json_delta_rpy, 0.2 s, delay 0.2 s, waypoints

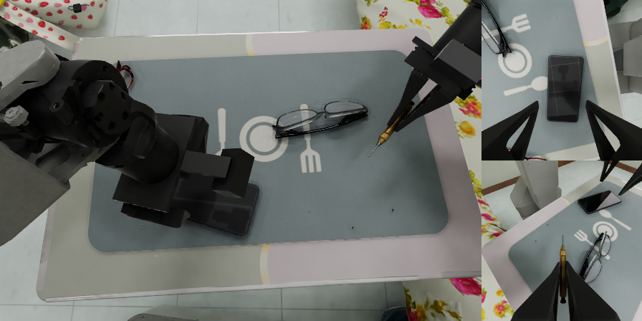R 523 -181 72, -63 43 -65, 56 83 1, 10. L 408 78 65, -4 -28 -96, -99 13 1, 77. Camera 320 -7 494, 28 5 -96, 13 -99 -2

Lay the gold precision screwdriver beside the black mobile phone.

{"right": {"position": {"x": -11.8, "y": 13.6, "z": 15.0}, "rotation": {"roll": -0.1, "pitch": 0.1, "yaw": -16.9}, "grip": 0.00}, "left": {"position": {"x": 24.6, "y": 43.5, "z": 10.0}, "rotation": {"roll": -6.5, "pitch": 1.3, "yaw": 16.1}, "grip": 0.66}}
